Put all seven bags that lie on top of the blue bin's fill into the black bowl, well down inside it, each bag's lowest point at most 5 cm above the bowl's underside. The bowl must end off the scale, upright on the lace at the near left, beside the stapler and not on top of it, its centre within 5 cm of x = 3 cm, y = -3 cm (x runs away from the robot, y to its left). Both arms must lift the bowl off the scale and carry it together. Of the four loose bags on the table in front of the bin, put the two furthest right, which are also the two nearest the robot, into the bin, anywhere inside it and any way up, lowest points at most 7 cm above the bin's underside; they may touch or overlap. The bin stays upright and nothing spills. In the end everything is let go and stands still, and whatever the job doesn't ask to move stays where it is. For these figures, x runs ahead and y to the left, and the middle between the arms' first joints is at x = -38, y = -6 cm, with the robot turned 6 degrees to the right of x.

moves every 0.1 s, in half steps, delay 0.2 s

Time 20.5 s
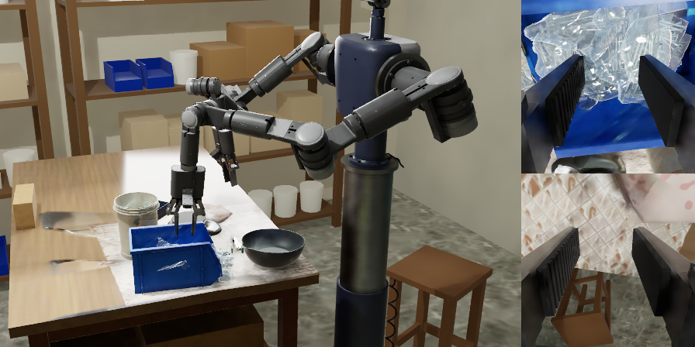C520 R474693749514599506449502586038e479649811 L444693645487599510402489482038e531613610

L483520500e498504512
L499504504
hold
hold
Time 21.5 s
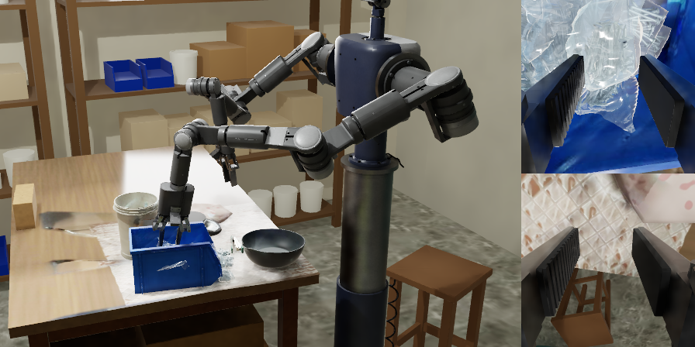C520 R474693749514599506449502586038e479649811 L435703646480597516404484476038e531616616

L493522508
L493520502
L497516501
L499512502
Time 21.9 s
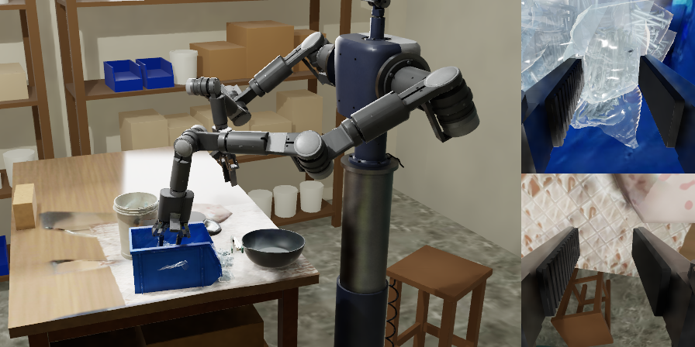C520 R474693749514599506449502586038e479649811 L434708646480597516404484476038e531620619

L499510502
L500506500500502500495
L500502500500502500495
L500502500500500500495
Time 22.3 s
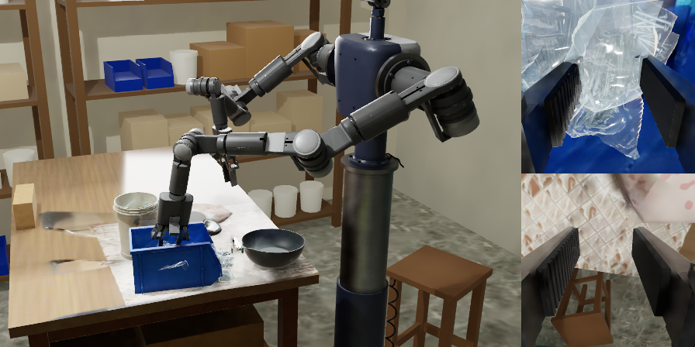C520 R474693749514599506449502586038e479649811 L433710646480597516404484476039e531620620

L500500500500500500490
L500500500500500500495
L500500500500500500490
L498500499500500500495
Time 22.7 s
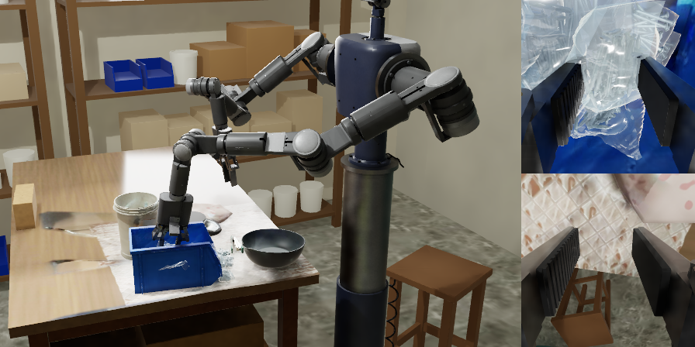C520 R474693749514599506449502586038e479649811 L434710646480597516404484477035e531619620

L498500499500500500495
L503492499500500500495
L503486497500500500505
L504480495
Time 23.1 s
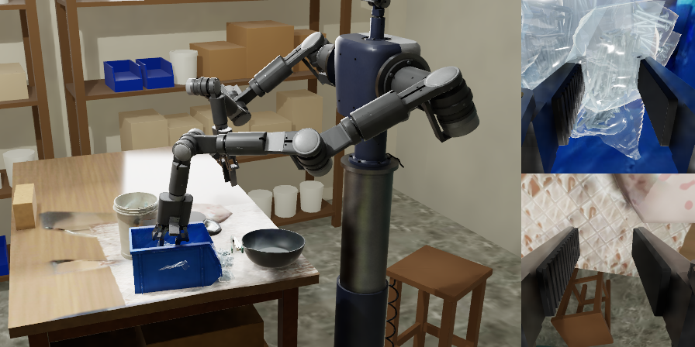C520 R474693749514599506449502586038e479649811 L434710646481597516404485477035e530619620

L504474495
L504476495
L504476495e505508487
L505472493
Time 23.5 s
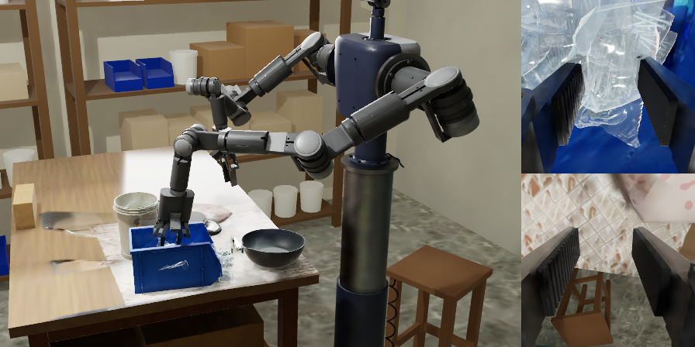C520 R474693749514599506449502586038e479649811 L435706645481597516404485477035e531620618

L503470497
L502476494
L501488496
L501496498
